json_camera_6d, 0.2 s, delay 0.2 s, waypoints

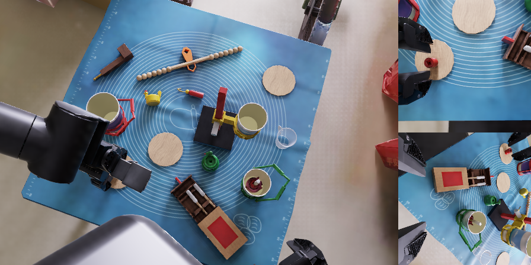R 154 263 796, -29 -26 92, 85 -52 12, 82. L -215 96 914, 0 27 96, -43 87 -25, 35. Camera 941, 0 -28 -96
{"right": {"position": [0.154, 0.263, 0.796], "rotation": [-0.443, -0.816, -0.372, 0.848, -0.516, 0.124], "gripper": 0.082}, "left": {"position": [-0.215, 0.096, 0.914], "rotation": [0.901, 0.417, -0.119, -0.433, 0.867, -0.247], "gripper": 0.035}}

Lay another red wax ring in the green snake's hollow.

{"right": {"position": [0.154, 0.264, 0.796], "rotation": [-0.443, -0.816, -0.372, 0.848, -0.516, 0.123], "gripper": 0.082}, "left": {"position": [-0.214, 0.096, 0.915], "rotation": [0.900, 0.420, -0.117, -0.436, 0.865, -0.248], "gripper": 0.008}}
